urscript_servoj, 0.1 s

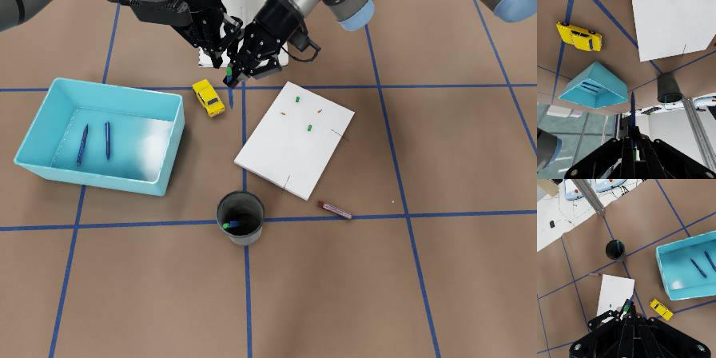R joints 33 -43 120 -114 107 94, 393 -52 317, 14 17 -97, -39 -89 -22, 0. L joints -15 -119 -109 -139 -71 152, 391 -29 259, 56 -65 -52, 75 66 -2, 11. Camera 847 -9 802, -41 7 -91, 6 100 5
servoj([0.5727, -0.7479, 2.1014, -1.9961, 1.8639, 1.6355]) # right
rq_move(255) # right
servoj([-0.2688, -2.0831, -1.8971, -2.4221, -1.2387, 2.6505]) # left
rq_move(224) # left

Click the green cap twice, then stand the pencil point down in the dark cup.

servoj([0.5866, -0.6719, 2.0404, -2.0974, 1.8978, 1.6719]) # right
rq_move(254) # right
servoj([-0.2615, -2.0822, -1.8954, -2.4334, -1.2175, 2.6725]) # left
rq_move(255) # left
